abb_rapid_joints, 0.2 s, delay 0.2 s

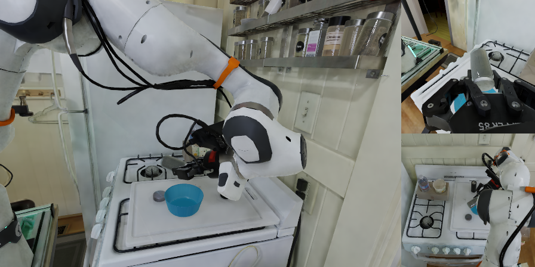R joints -15 29 -13 -100 39 71 27, 465 -42 201, -40 81 -43, 90 44 0, 42. Camera 246 -548 498, 46 83 -32, 88 -46 6
MoveAbsJ [-14.8,29.0,-12.8,-100.1,39.3,70.9,26.7], vmax, fine, tool0;
g_MoveTo 42.4;

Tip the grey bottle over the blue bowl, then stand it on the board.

MoveAbsJ [-6.6,9.9,-13.0,-117.2,29.7,93.6,33.5], vmax, fine, tool0;
g_MoveTo 2.3;
